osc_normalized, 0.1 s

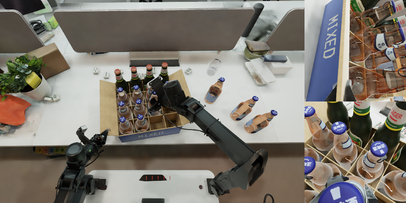R 380 -8 243, 56 51 -65, 68 -74 0, 41. L 234 226 154, 84 -40 -37, 9 -56 82, 4. Camera -8 2 896, 48 0 -87, 0 -100 0

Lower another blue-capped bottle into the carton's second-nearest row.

[-0.004, -0.002, -0.039, -0.002, 0.003, 0.000, 1.00, 0.000, 0.000, 0.000, 0.000, 0.000, 0.000, 1.00]
